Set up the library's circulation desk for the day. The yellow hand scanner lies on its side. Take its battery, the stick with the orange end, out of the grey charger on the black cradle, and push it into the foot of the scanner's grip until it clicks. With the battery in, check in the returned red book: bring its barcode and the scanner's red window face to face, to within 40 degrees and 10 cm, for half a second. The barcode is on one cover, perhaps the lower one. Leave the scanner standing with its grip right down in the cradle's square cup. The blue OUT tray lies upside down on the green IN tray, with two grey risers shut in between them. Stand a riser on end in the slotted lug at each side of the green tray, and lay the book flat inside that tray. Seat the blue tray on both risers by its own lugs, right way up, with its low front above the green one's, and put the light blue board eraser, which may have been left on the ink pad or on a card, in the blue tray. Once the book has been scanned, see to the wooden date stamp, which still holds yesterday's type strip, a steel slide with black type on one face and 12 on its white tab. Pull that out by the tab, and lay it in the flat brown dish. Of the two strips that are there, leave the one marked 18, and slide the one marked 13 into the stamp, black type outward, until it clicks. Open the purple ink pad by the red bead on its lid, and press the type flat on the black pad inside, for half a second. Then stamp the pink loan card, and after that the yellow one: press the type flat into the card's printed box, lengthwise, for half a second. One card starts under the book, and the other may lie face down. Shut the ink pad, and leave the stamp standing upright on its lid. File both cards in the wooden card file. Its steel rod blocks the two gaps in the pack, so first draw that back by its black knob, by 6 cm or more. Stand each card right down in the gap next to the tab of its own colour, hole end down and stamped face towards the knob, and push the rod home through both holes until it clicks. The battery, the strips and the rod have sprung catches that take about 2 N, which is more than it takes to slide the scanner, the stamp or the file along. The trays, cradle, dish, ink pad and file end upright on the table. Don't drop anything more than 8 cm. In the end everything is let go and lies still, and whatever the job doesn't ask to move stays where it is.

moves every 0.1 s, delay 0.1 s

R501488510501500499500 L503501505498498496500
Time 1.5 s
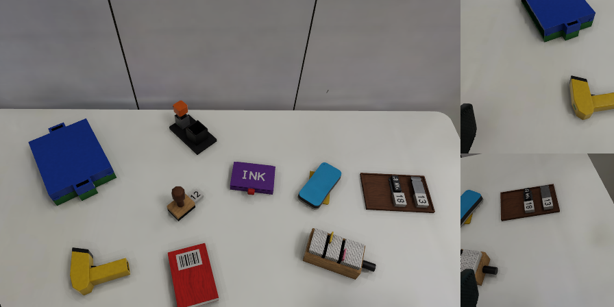C553 R592612281515554583598502481101 L423613277487557581598497519100

R501477519502499499500 L505502509496496491500
R502466527504499498500 L507503513494495487500
R502468523505499498500 L507502512496496489500
R502468526505499498500 L508501513496495488500
R502468530504499497500 L509501514496495488500
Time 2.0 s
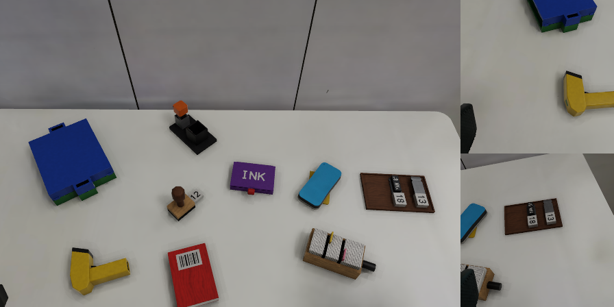C553 R592605288515553583598502482101 L424614280488563576596489524100

R503465535505499497500 L509502516495494486500
R502472528505500497500 L507500513497495489500
R502473530505500498500 L507501513497494489500
R502473534504499497500 L509502514496494488500
R500470539505498498500 L509503515495492486500
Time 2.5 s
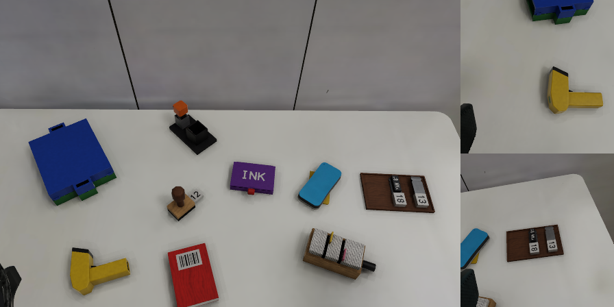C553 R592595298515551585598500482101 L427616284492570571592477533100

R501475531505499498500 L507502512496494489500
R500477532505498498500 L507502512496494489500
R499478536504497498500 L508504513496493489500
R497476542505495497500 L508505515495491487500
R496480533504495498500 L507503513496492490500
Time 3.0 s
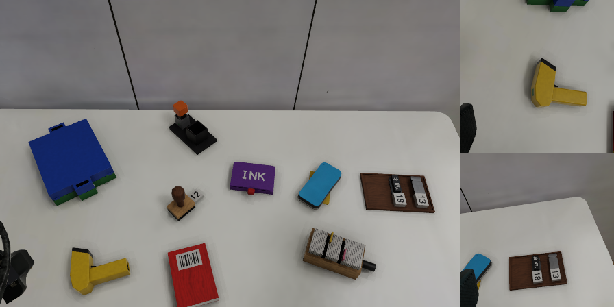C553 R592588312515548586599499484101 L429618289497576565584467543100

R493481534505495498500 L507504513496492491500
R492482537505495498500 L506505513495492491500
R490481543505495498500 L506507515494490490500
R493484533505496498500 L505504512496493492500
R491486534505496498500 L507505512496492491500
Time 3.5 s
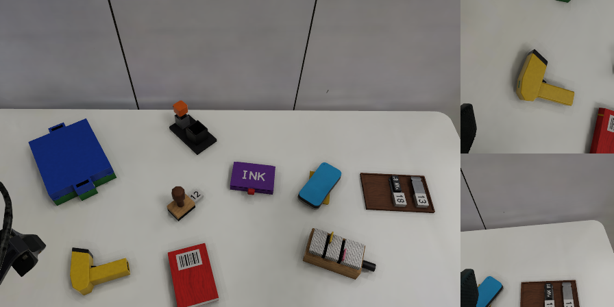C553 R589583326509545589600498491101 L431621293500581558574461554100

R488487537505495498500 L508507512495492490500
R485486543505494499500 L509509513494490489500
R489488533504496499500 L508506511495492491500
R488490533505495499500 L507506511495491491500
R484494537504495499500 L508508511495491491500
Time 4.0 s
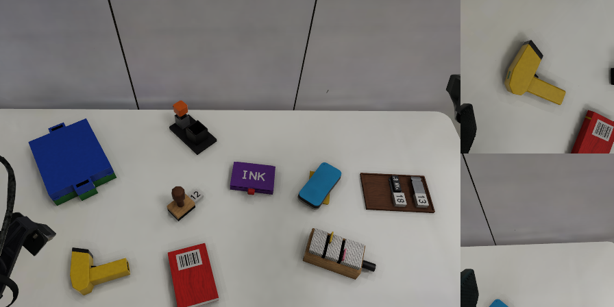C553 R584581339504544590600498496101 L433624297503585552563458565100

R481491542506494498500 L509510513494490490500
R484491532505495499500 L507507510495492492500
R484493531505495499500 L507508510495491492500
R481495534505494499500 L508510510494490491500
R477496540505493499500 L508513511493488490500
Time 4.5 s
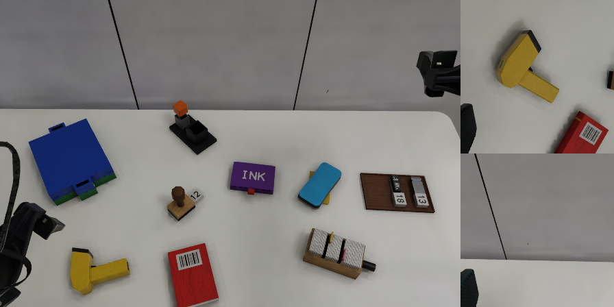C553 R578581352499541591600497503101 L435628301507589545551458575100

R483496530504495499500 L507509509495491492500
R481498529505495499500 L507509509495491493500
R477499531505494499500 L507511509494489493500
R473501537506493500500 L507514510492487492500
R480499527505495500500 L506510508495491494500
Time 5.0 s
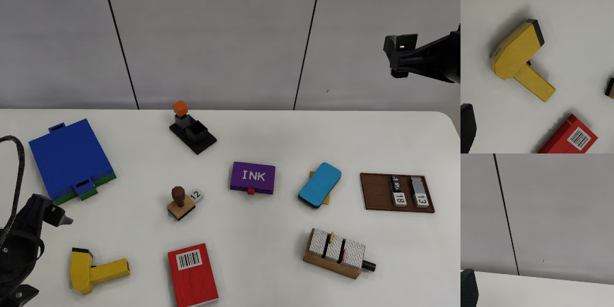C553 R570583365492539592599496510101 L437633304509592538535461585100

R479500526505495500500 L507510508495491494500
R476501528505494500500 L508512508494490493500
R470504533505493500500 L509516508492487492500
R478502524504495500500 L507511507494491494500
R477503523504495500500 L507512506494490495460
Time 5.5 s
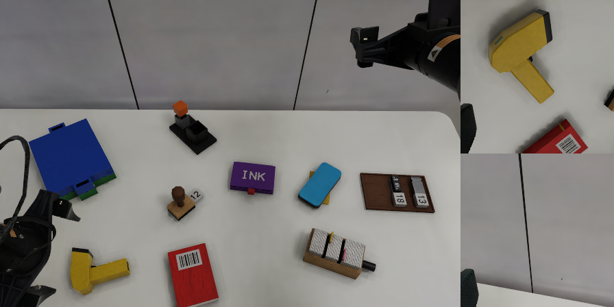C553 R561588376485537592598496518101 L439638306512594530520468592100

R474505525505494500500 L507515506493489495460
R469507529506493500500 L508517506492487494460
R477504521505495500500 L507512505494490495478
R476505520505495501500 L507513504494490495491
R473507521505494501500 L507515504493489495500
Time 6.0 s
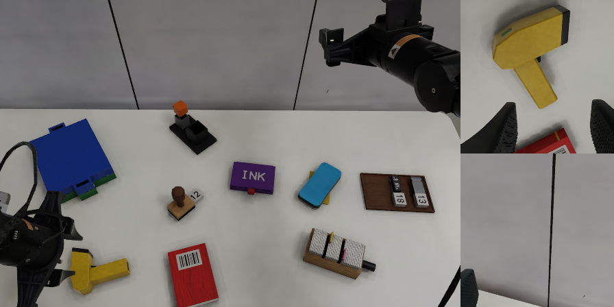C553 R551593384479535591597496524101 L440645308514596523505476597045

R467510525505493501500 L508518504491487495500
R465514524505493501500 L508520504491485495500
R464515522505492501500 L508520503491485495500
R464515521505492501500 L508521502491485496500
R463515519505492501500 L508521501490485496500
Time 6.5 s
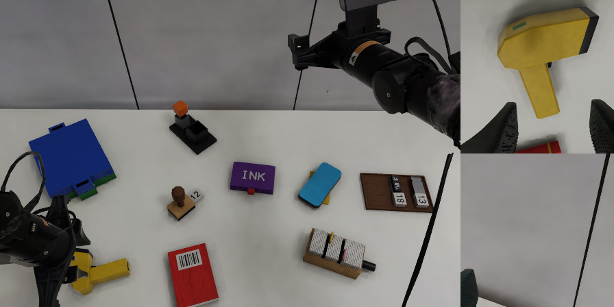C553 R539602393472532590595496531101 L441652309516598514487488598045

R463516517505492502500 L508521500490485497500
R463517515505492502500 L507521500490485497500
R463518513505493502500 L506515500494489498500
R462519511505493502500 L505508500497494499500
R462519510506493501500 L504503501499497499500
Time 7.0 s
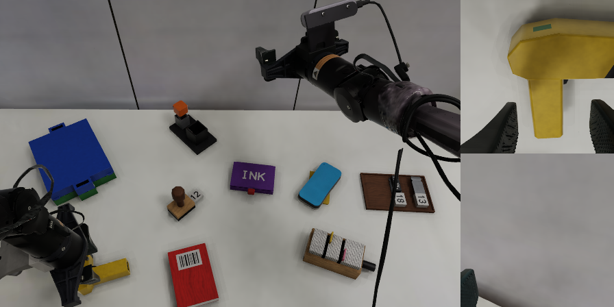C553 R525613398463530588592497540101 L442660309517598506470499595045

R463520509506493502500 L503502499
R464520507505493502500 L503502499
R465520506505493502500 L503502499
R465520504505493502460 L502501499
R464521502505493503460
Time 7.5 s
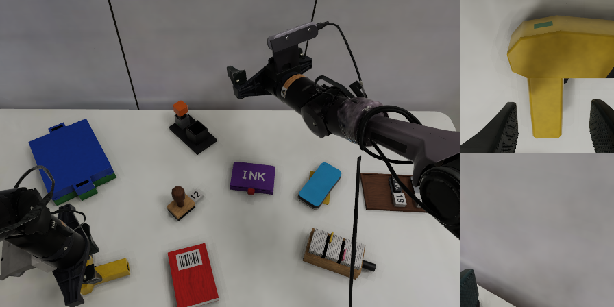C553 R511625401454527585588498548094 L443660310517598506468500595045

R464522501505493502460
R465522499505493502477
R466523497505493502490
R466522496505493502500
R467523494505493502500
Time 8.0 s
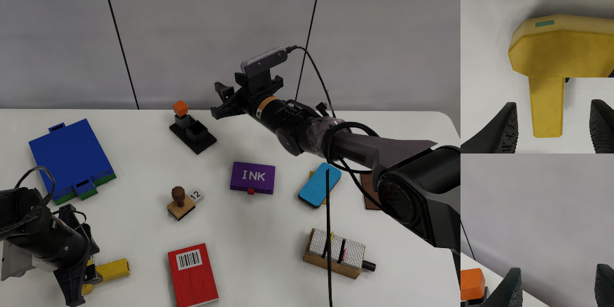C553 R498638400447525581583499555045 L443660310517598506468500595045

R467523493505493502500
R470521492505493502500
R477512494505495502500
R481508494504495502500
R483505495504496502500
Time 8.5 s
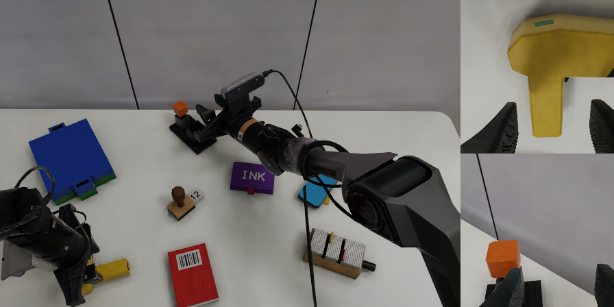C553 R488651397441523577579500561045 L443660310517598506468500595045

R484505495504496502500
R486505495504496502500
R487503495504497502500
R489501496504497501500
R489499497504497501500
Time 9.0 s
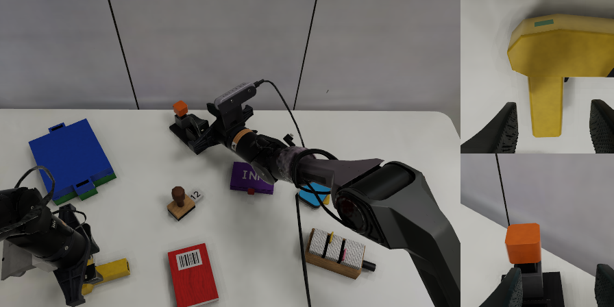C553 R483656395438521575577500564045 L443660310517598506468500595044

R490498498504498501500
R490499497503497501500
R491499497503497501500
R493497498503498501500
R494495499503499502500
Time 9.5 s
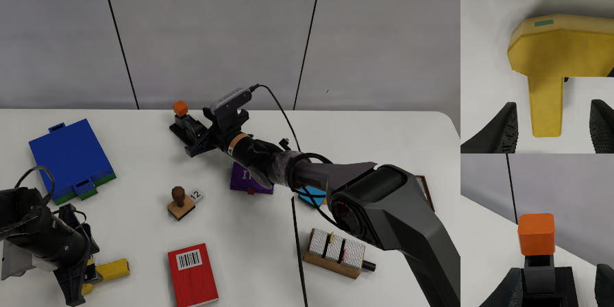C553 R481658394436521574576500565045 L443660310517598506468500595044

R495493499503499502500
R495492500503499502500
R496492500503499501500
R496493500503499501500
R497494500
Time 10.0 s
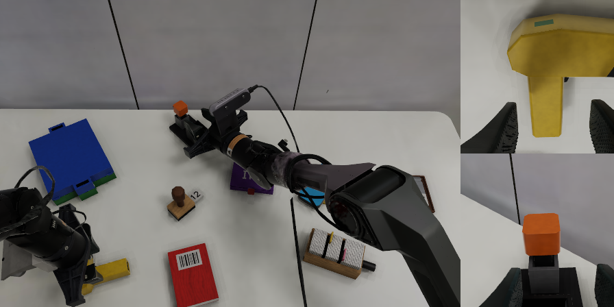C553 R480658393436520574575500566045 L443660310517598506468500595044

R498496500
hold
hold
hold
hold
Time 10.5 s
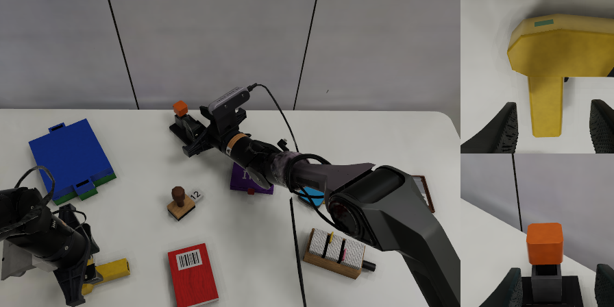C553 R480656393435518574575499566045 L443660310517598506468500595044

R494497502501500501500 L501511499
R489493504 L503520498
R490494503 L503518498
R491499505 L502518497
R493504507 L502517497
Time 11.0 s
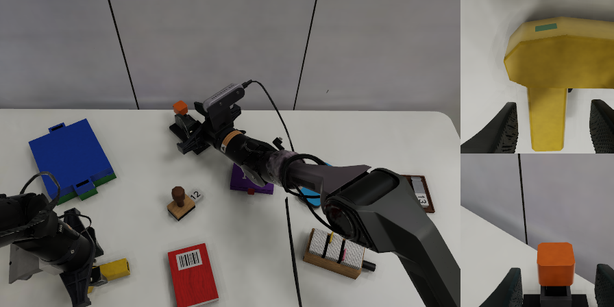C553 R476653394434514574574498567045 L444665310518598506467500594044

R494507508 L502518497
R495508507497500499500 L502515498499501500500
R495507506 L501510498
R495507506 L500505497
R495507506 L500502497
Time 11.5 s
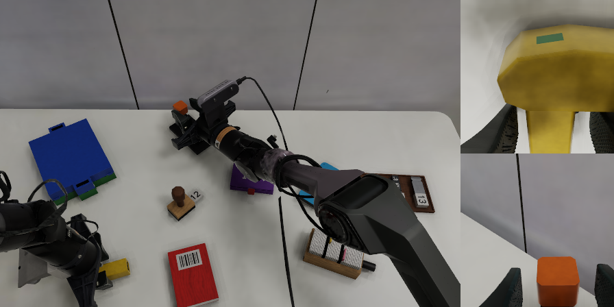C553 R474654397434514574575498567045 L445670310518598505467501594044

R495506506 L500502497
R495506506 L500502497
R497506504 L500502497
R499506502 L499502497
R501506500 L500501497500501500460
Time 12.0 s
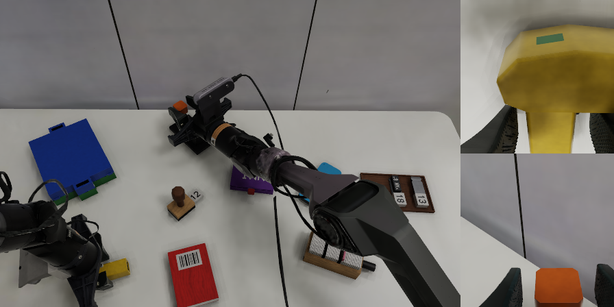C553 R472654400434514574574499567045 L445670310518598505467501595044

R501505500 L500501498500501500460
R501504500 L500500499500500500471
R501503500 L500500499500500500471
L500500499500500500471
R500500500500500500460
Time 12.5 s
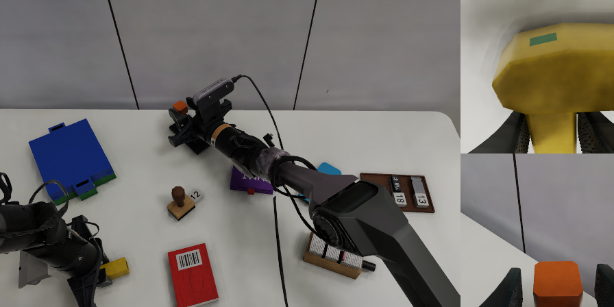C553 R472656400434516574575499567045 L445670309518598505468501595029

R500500500500500500460
R500500500500500500471
R500500500500500500475
R500500500500500500475
R500500500500500500475
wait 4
R502491499503500503490 L500500499499500500515
R504483497506500505490 L500500499499500500515
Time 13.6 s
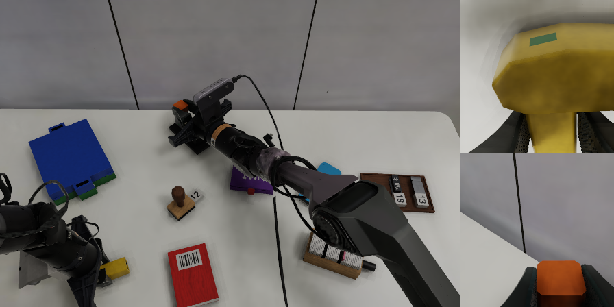C553 R472656400434516574575499567026 L445670309518598505468501595030

R504470497506500505490 L496479499500500500513
R503456498505500504490 L492457500
R502460501503501503490 L492461501
R501469502503501503490 L493476503
R501484501 L495491503
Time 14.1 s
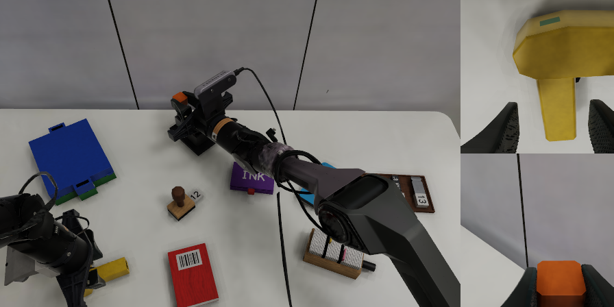C553 R472647399433511574574498567026 L444662308519598504469502595043

R501494500 L497494505
R501496500 L497495507
R501495500 L497495507
R501495500 L498496505
R500495500 L499497503
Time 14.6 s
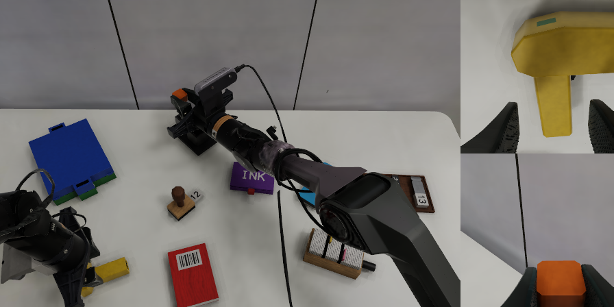C553 R472646399434511574575499567026 L444660308518598505469501595043

R500496500 L499499501
R500498500
hold
hold
hold
hold
L500499500
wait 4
L501508500500497500500
L502515500500495500500
L502520499499494500500
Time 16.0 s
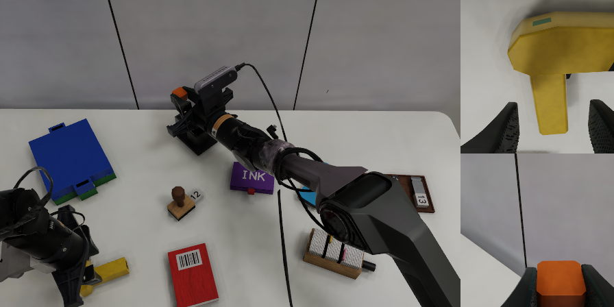C553 R472645399434510574575499566026 L443660309518598506468500595043

L502517498499495500500
L503515498499497500500
L504514498
L504515497
L504514497499498499500
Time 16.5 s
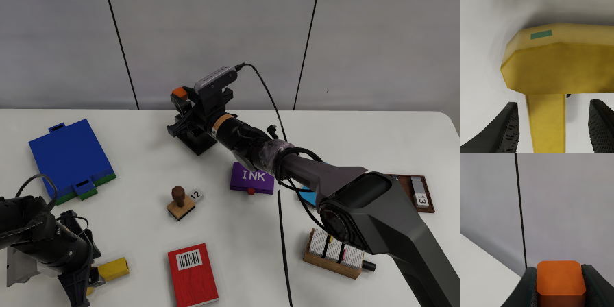C553 R472645399434510574575499566026 L443665309517598506464500593043

L504514497
L504514497
L504512497
L503509496
L503506496
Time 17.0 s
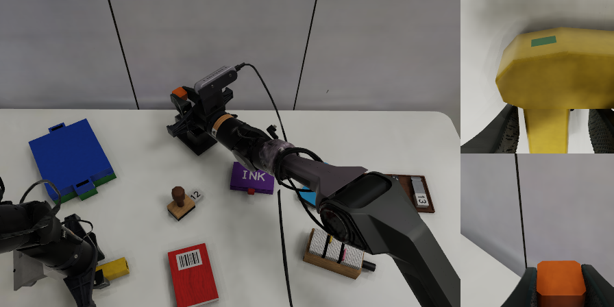C553 R472645399434510574575499566026 L443669310517598507462500593043

L502505496
L502505496
L502505496499499500460
L502504496499499500460
L501502498499499500470
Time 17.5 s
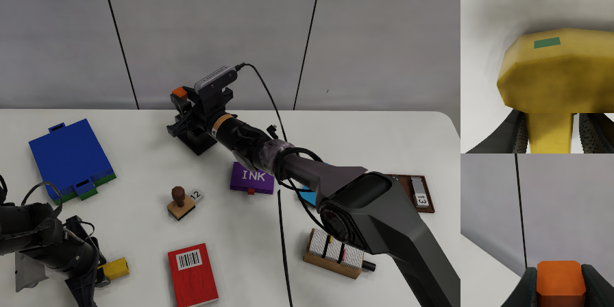C553 R472645399434510574575499566026 L444670309517598507462500593031

L501502498499500500470
L501502498499500500470
L501502498
L501502498
L501502498
L501502498
L501502498
L501502498
L501502498
L501502498
L501502498499500500514
L501502498499499500513
L501502498499499500511
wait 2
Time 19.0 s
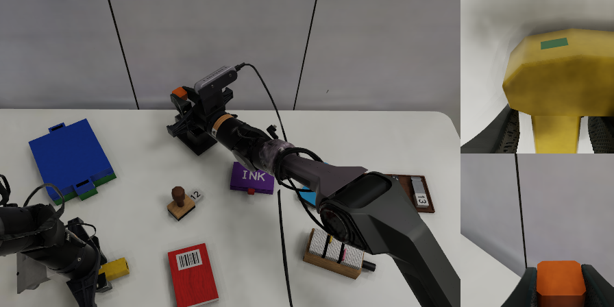C553 R472645399434510574575499566026 L444670309517598505463502593043

hold
L496478499
L492457498
L492461498
L493477498
